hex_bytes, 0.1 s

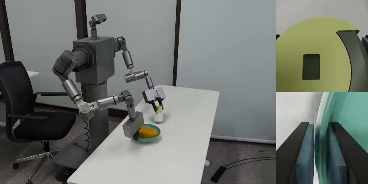R -11 832 1451, 13 97 21, 55 -25 80, 7. L 150 766 1746, 31 77 -55, -87 -1 -50, 46. Camera 877, 0 34 94, 100 0 0

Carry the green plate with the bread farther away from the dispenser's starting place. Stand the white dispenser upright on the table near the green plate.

7E77E582F7F67FF7F1FFF8318A38597D480381C933
